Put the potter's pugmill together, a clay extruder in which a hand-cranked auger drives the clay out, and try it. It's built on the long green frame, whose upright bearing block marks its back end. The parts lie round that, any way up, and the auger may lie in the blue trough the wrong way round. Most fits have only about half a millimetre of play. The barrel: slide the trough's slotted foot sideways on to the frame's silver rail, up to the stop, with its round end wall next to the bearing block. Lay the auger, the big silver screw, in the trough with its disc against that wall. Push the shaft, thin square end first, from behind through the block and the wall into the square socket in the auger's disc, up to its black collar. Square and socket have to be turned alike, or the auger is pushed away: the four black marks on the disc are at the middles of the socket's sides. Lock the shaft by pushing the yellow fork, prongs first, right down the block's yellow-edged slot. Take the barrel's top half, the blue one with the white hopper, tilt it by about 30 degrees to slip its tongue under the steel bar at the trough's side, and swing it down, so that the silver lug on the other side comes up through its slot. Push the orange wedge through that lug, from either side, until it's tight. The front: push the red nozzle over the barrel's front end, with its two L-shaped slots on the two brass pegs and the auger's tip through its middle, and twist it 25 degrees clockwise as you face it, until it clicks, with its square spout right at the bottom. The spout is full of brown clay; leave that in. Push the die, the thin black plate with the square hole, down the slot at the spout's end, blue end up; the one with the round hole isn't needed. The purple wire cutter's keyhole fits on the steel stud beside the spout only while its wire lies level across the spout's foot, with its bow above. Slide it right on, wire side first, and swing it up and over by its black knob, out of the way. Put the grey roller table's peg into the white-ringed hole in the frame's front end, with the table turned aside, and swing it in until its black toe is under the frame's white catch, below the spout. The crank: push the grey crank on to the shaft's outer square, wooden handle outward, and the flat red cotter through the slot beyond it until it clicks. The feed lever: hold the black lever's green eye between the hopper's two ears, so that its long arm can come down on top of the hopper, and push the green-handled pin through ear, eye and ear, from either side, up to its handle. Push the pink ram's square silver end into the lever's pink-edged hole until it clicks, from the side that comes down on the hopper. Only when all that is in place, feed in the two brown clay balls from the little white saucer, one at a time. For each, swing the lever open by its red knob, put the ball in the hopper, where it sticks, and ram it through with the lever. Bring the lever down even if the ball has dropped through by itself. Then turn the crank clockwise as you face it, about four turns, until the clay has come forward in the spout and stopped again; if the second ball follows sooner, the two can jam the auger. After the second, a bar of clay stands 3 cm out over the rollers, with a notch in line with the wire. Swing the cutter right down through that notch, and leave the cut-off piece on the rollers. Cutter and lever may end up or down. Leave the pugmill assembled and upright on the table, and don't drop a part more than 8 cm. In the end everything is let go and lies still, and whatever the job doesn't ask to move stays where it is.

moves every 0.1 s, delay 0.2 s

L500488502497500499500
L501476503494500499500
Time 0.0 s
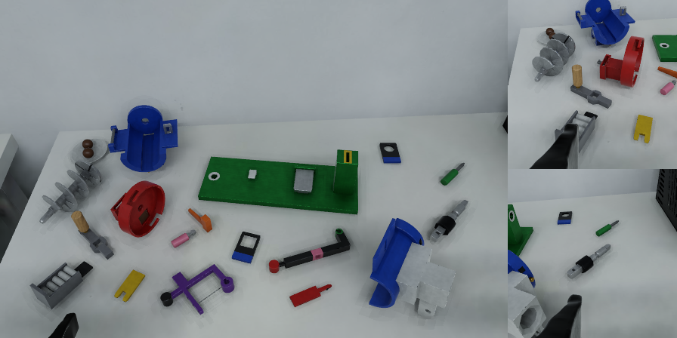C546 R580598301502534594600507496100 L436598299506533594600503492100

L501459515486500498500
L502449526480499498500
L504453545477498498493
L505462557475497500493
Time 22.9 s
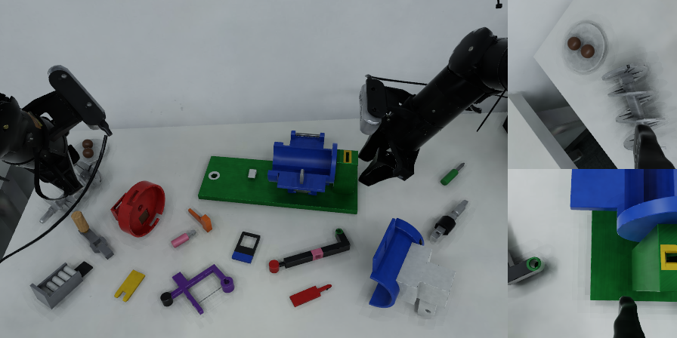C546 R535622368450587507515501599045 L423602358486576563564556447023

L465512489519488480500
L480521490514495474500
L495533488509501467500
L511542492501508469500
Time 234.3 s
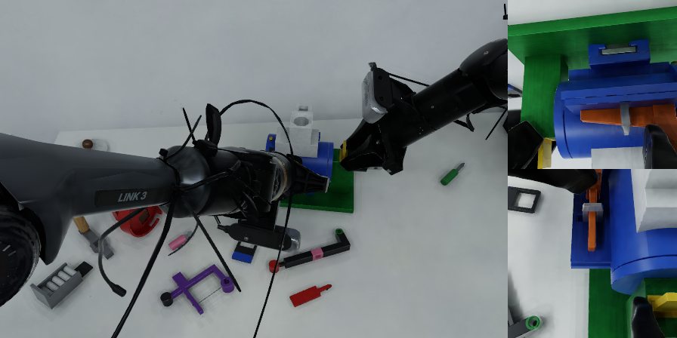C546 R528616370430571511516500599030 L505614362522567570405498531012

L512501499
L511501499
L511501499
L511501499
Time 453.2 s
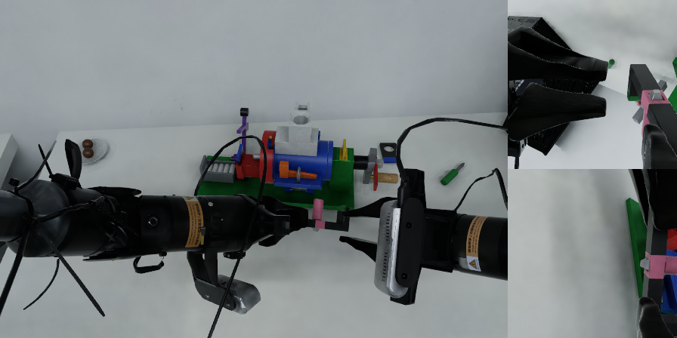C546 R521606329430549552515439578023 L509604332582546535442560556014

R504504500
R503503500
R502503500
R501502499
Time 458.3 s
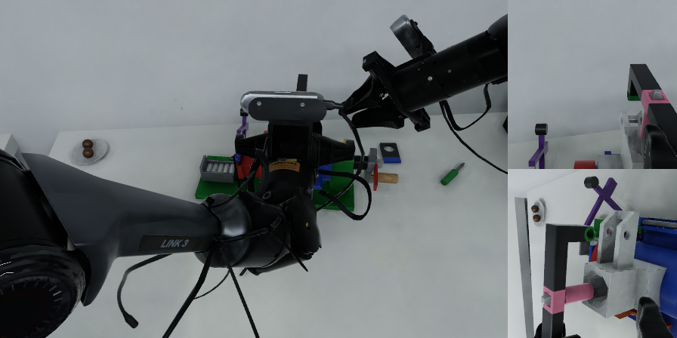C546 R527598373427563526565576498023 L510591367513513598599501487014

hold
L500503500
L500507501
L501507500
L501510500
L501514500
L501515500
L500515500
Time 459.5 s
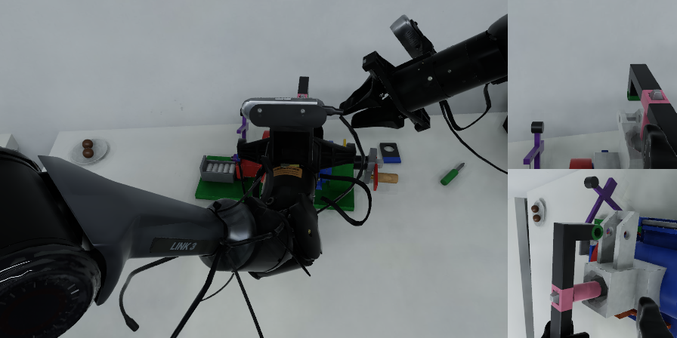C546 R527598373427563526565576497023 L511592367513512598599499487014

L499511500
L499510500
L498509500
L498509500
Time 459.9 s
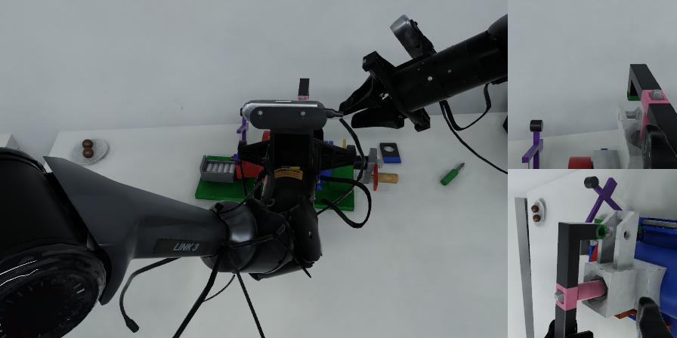C546 R527598373427563526565576497023 L511593367513512598599499487014

L499509500
L499508500
L498506499
L498504499
L498502500
L499501500
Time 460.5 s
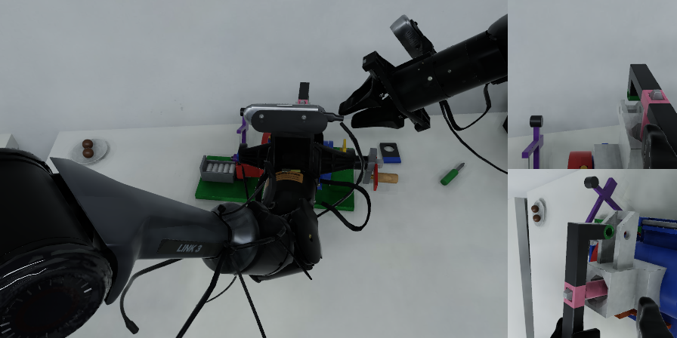C546 R527598373427563526565576497023 L511595367513513598599500487014

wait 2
L499503500
L499504500
L499505500
L499506500
L500504500
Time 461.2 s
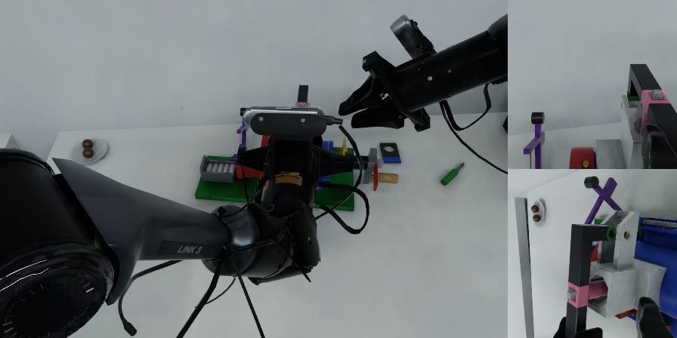C546 R527598373427563526565576497023 L510596367513513598599500487014

L500502500
hold
hold
hold
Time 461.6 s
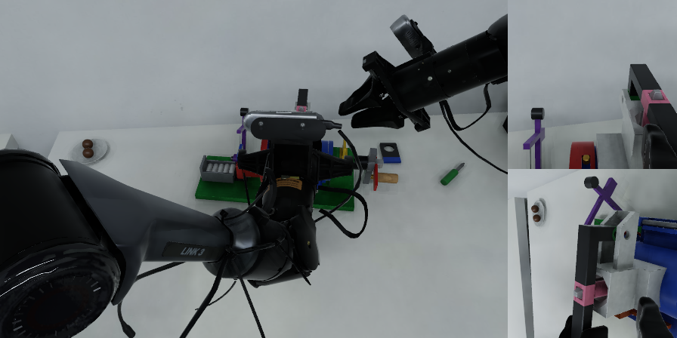C546 R527598373427563526565576497023 L510597367513513598599500487014

L500503501
L500506501
L500506500
L500503500
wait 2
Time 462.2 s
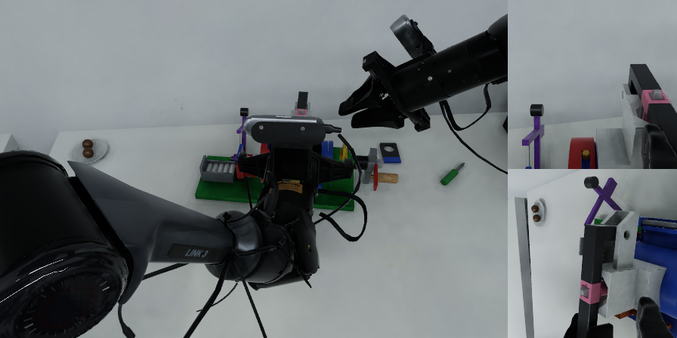C546 R527598373427563526565576497023 L510599367513513598599500487014

hold
R510503495495502496500
R519505490490504493500
R538509489484512484500
R552509490482518476500
R558508497485524470500
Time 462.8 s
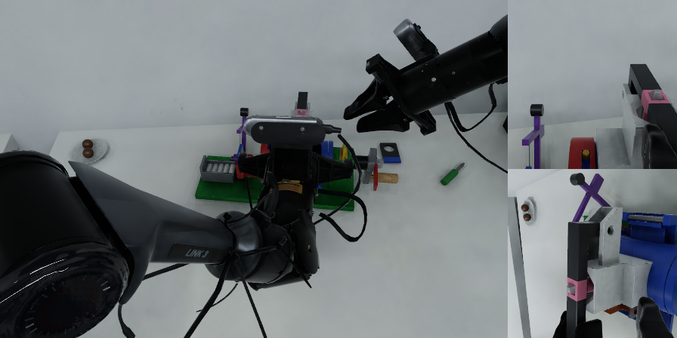C546 R531600372430568524568573491023 L510599367513513598599500487014

R558508502489527467500
R551513504493527465500
R543517503496527464500
R538527497498524462505
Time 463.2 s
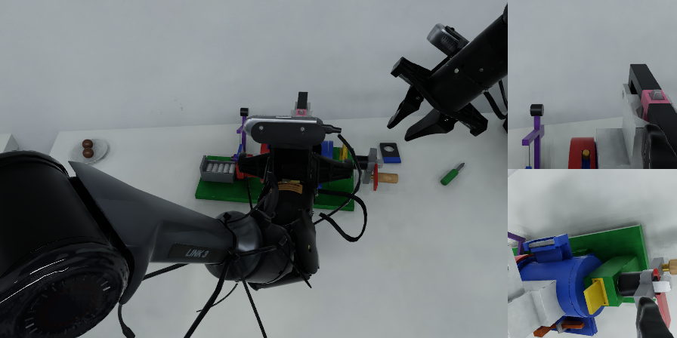C546 R549604371461589523580545461023 L510599367513513598599500487014

R538537493500522461505
R538543494502520467500
R537545496503518474500
R527532504506515485500
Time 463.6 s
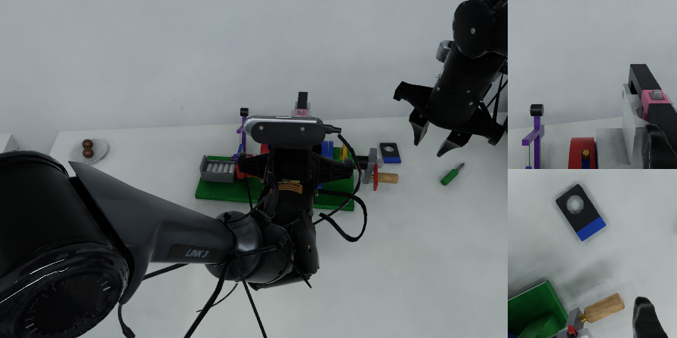C546 R561613369507597522578509439028 L510599367513513598599500487014

R518520510508512493500
R508509510506506498500
R503504506504502499500
R502502503
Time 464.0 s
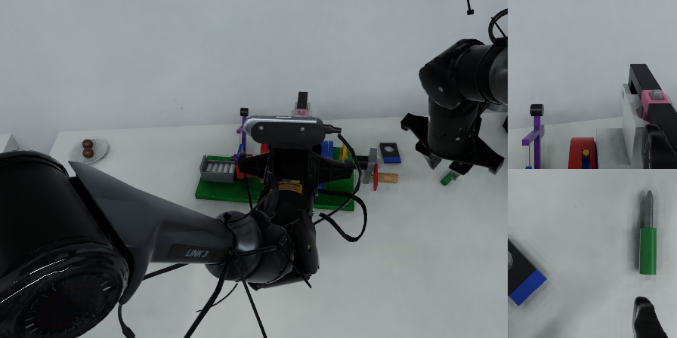C546 R569623369527594523567499426028 L510599367513513598599500487014

R502501502
R502501502
R502502502
R501502501
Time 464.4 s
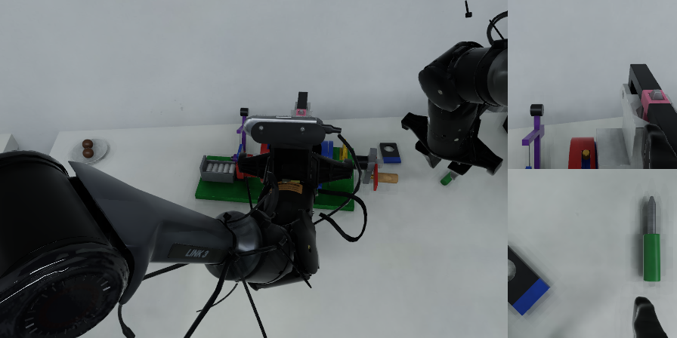C546 R569624369527593524567500425028 L510599367513513598599500487014

R501502500
hold
hold
hold
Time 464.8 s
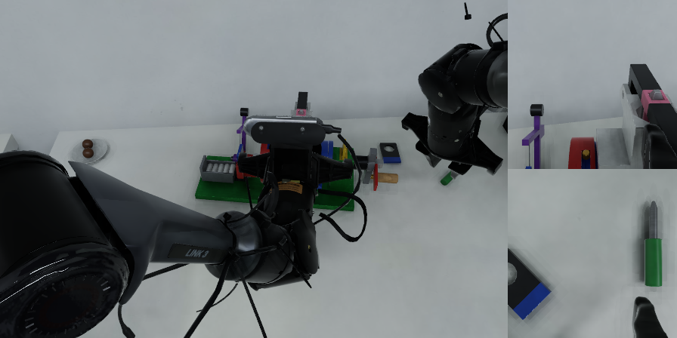C546 R569624370528593525567500426028 L510599367513513598599500487014

hold
R502508502
R505516505
R505515504
R506515504
R505512504
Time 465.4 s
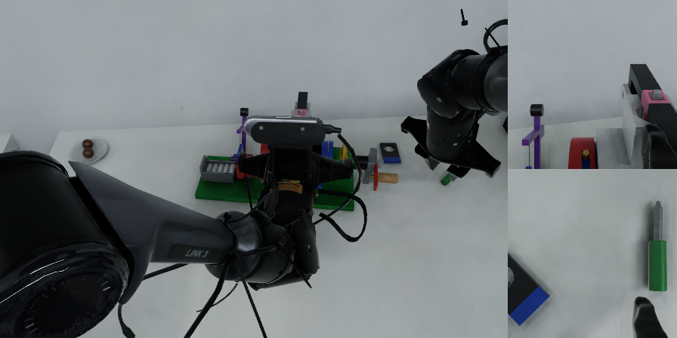C546 R570627371528593525567500426028 L510599367513513598599500487014

R505511504
R504510503
R503507502
R503506502
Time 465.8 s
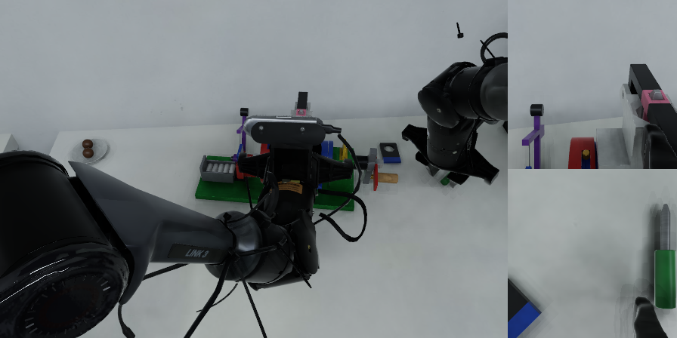C546 R571631372528593525567500426028 L510599367513513598599500487014

R503506503
R504507503
R504507503
R503504503
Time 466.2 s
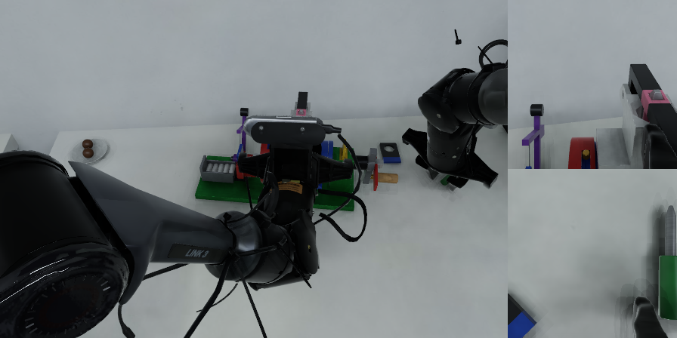C546 R572634372528593525567500426028 L510599367513513598599500487014

R501502502
R501502502
R501502501
R501502501
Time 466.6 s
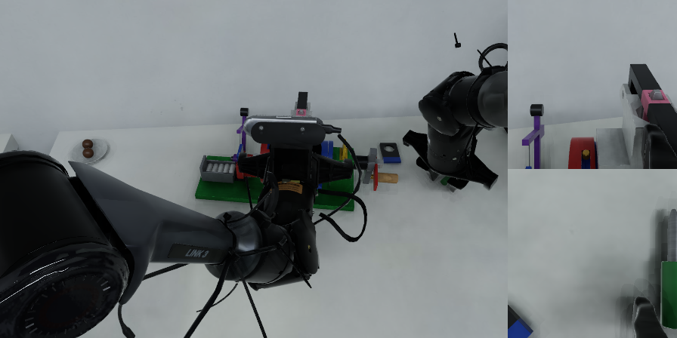C546 R573635373528593525567500426028 L510599367513513598599500487014

R501502501
R501502501
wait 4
R500501500500500500472
R500501499500500500472
R498501499500500500485
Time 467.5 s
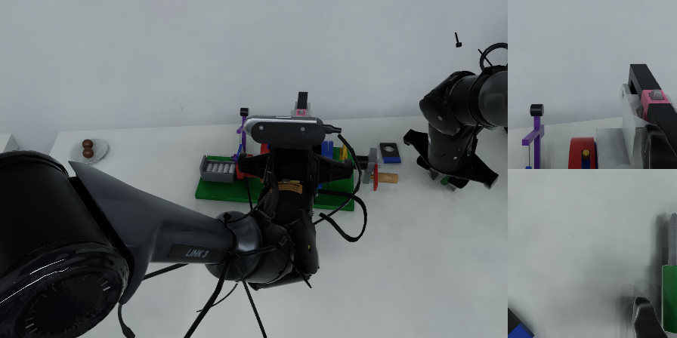C546 R573635373528592526567500426021 L510599367513513598599500487014

R498501499500500500490
R498501499500500500490
R498501499500499500490
R498501499
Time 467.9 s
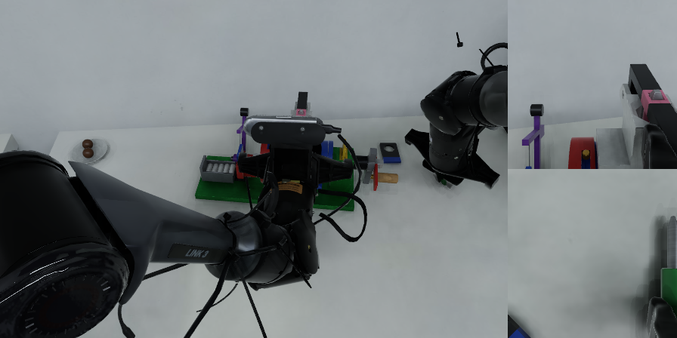C546 R574635373528592526567500425011 L510599367513513598599500487014

R499501499
R499501498
R500501498
hold
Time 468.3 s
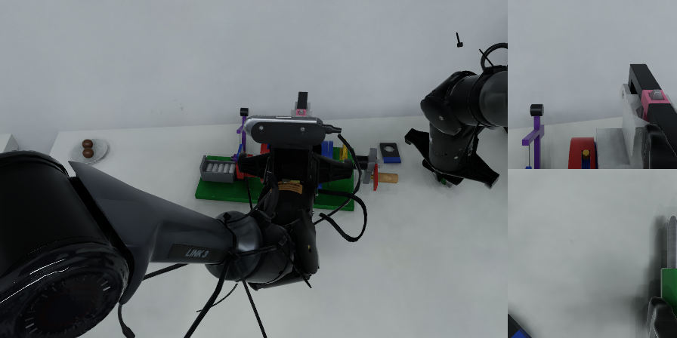C546 R574635373528592526567501426011 L510599367513513598599500487014

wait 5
R500496499
R500491499
R500484499
R500476500
R492464504500489500490
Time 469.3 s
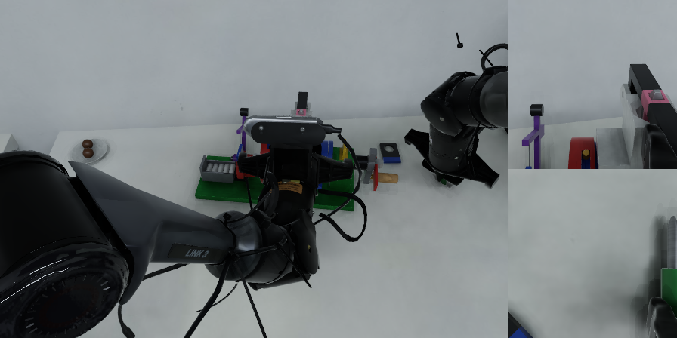C546 R573635373528592527568501426011 L510599367513513598599500487014

R484453510500478499490
R477451515499466498490
R474455515498459498490
R474462513498456497490
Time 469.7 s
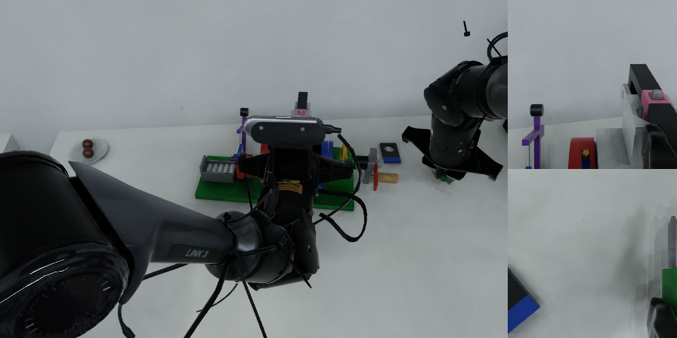C546 R571630373524593526577498436011 L510599367513513598599500487014

R475467511498455496490
R476468511500454496490
R476467511502454496490
R477466511504454497490
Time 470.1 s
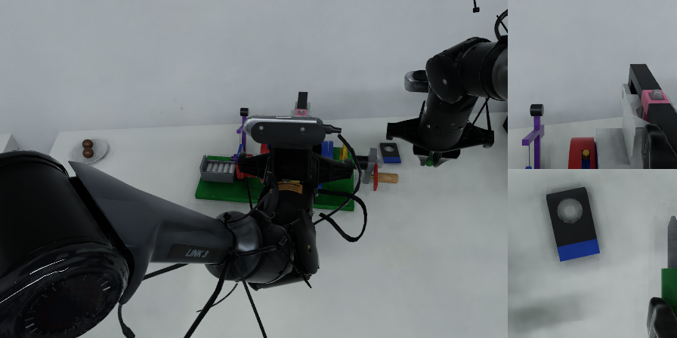C546 R563624375513595529598493480011 L510599367513513598599500487014

R478465512506454497490
R478464512508454497490
R479463512510455498490
R480462513512455498490
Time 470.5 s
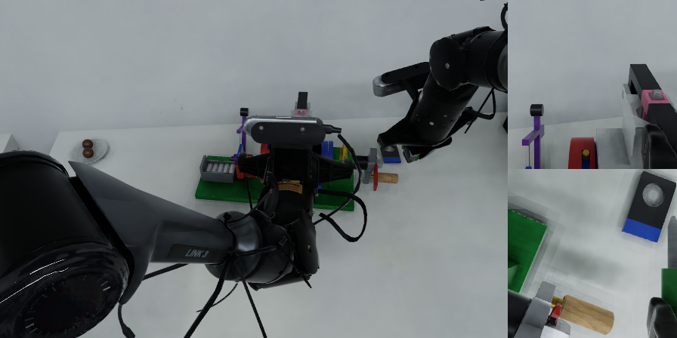C546 R555621375500596529594490532011 L510599367513513598599500487014

R480461513514456498490
R477459514516456498490
R475458514518456499490
R471458515520458499490
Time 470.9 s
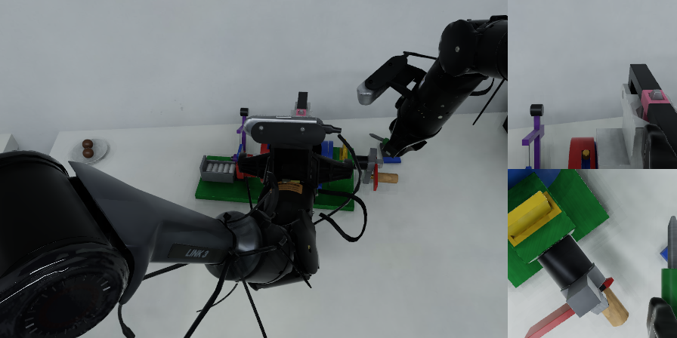C546 R549617375486594530567486573011 L510599367513513598599500487014

R468458515520460498490
R469462515518469498490
R471466514516477499490
R474474510511487500490
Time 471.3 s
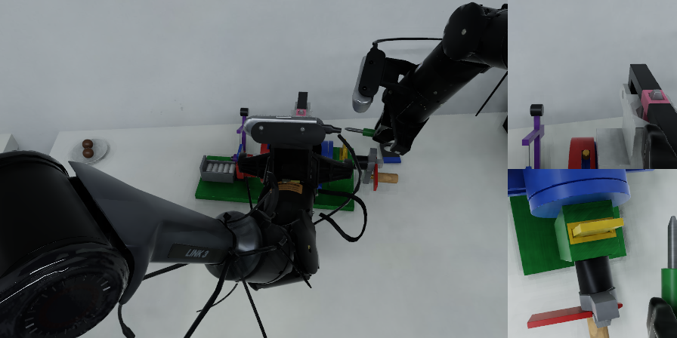C546 R541611378472590534527474592011 L510599367513513598599500487014

R478480509507494501490
R482481509505498502490
R486481509505500502490
R491481508505500501490
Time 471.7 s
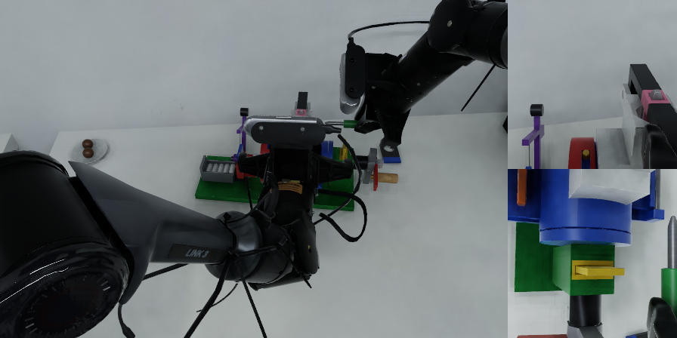C546 R533608379468588536512467593011 L510599367513513598599500487014

R495481508505500501490
R497481508505500501490
R499481508505501501490
R499481508505500501490
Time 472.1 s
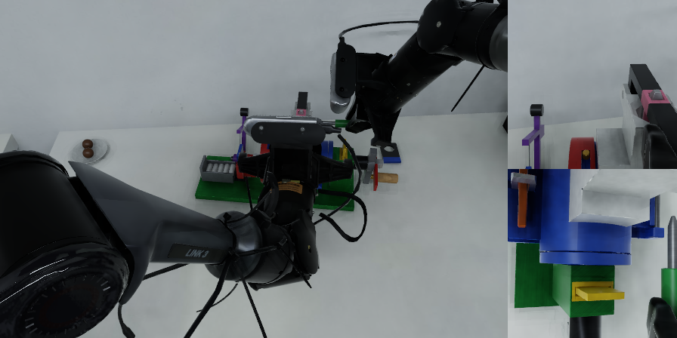C546 R531608379467587536512467593011 L510599367513513598599500487014

R499481508505500501490
R499484506504500501490
R499488503
R500492501
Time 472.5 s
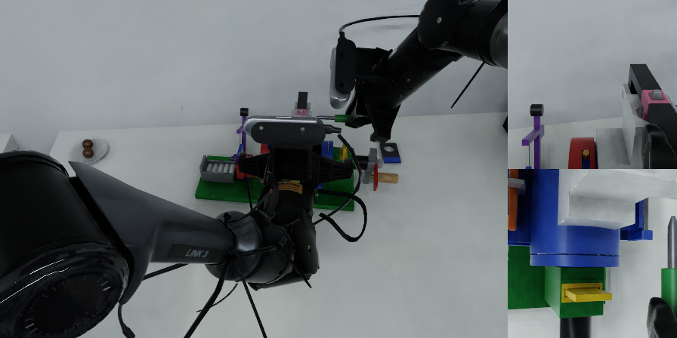C546 R530606381467586538513465593011 L510599367513513598599500487014

R500494500
R500497500
hold
hold
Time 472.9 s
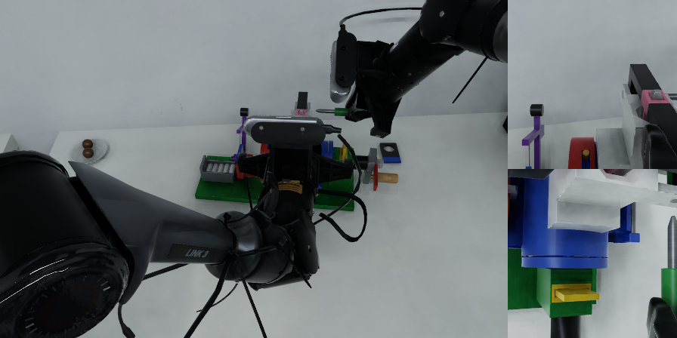C546 R530604382466586539513463592011 L510599367513513598599500487014

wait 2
R497500500
R494500501500501499490
R494500501
R494502500
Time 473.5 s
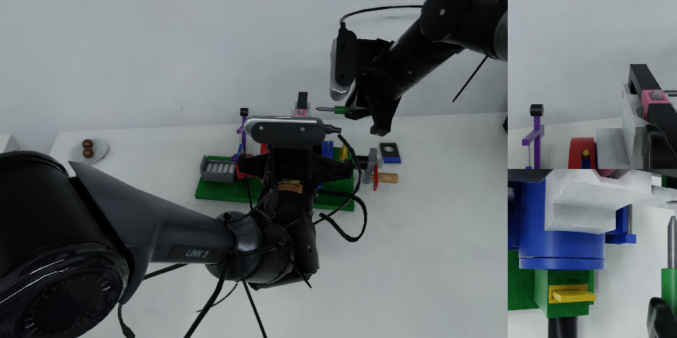C546 R530603382466585540513462592011 L510599367513513598599500487014

R496504499
R496506499
R496507499
R496507499
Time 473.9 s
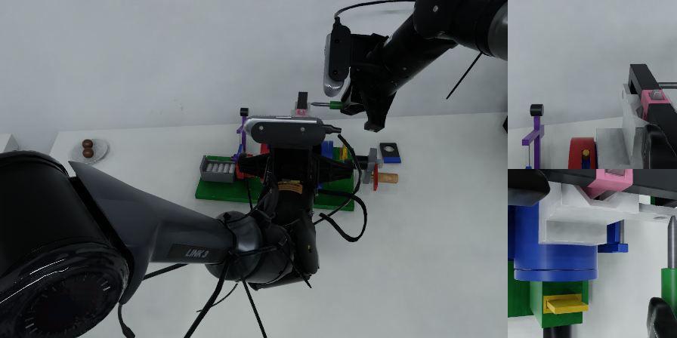C546 R528601382467585541514461591011 L510599367513513598599500487014

R497507499
R497507499
R497507499
R497507499
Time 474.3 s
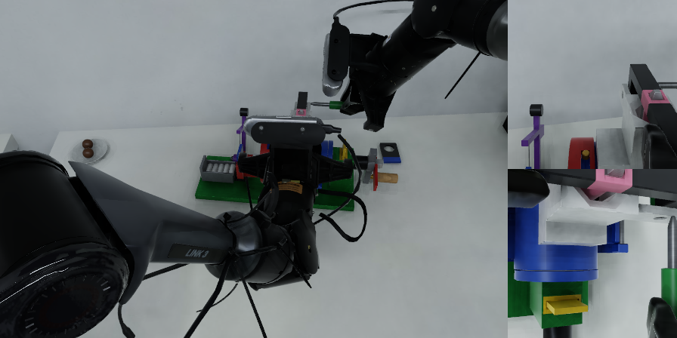C546 R528601383467585541514461591011 L510599367513513598599500487014

R497505498
R498503498
R498501498
R498501499
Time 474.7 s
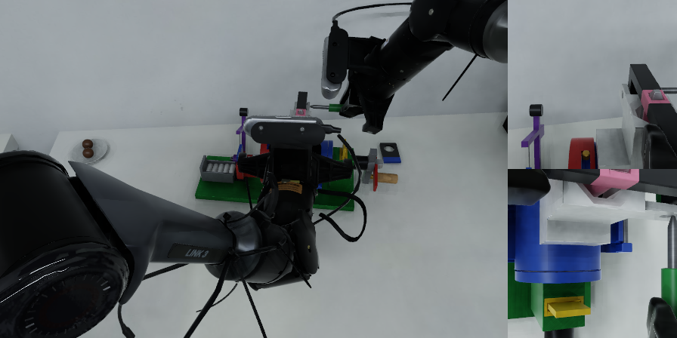C546 R528603383468585541514462591011 L510599367513513598599500487014

R498501499
R498501499
hold
R503499501
R503499501
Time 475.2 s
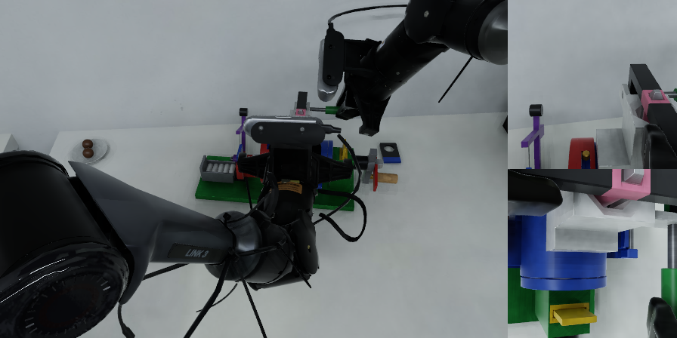C546 R527603382467586540513462592011 L510599367513513598599500487014

R503499501
R503499501
R502499500
hold
R499499500
R497500501
R496500501
R495499501
R495500501
R494500502
R496500501
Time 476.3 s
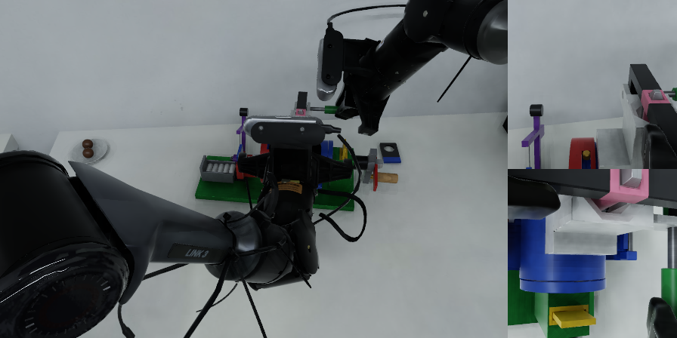C546 R526603382467586540513462592011 L510599367513513598599500487014

R498500501
hold
hold
hold
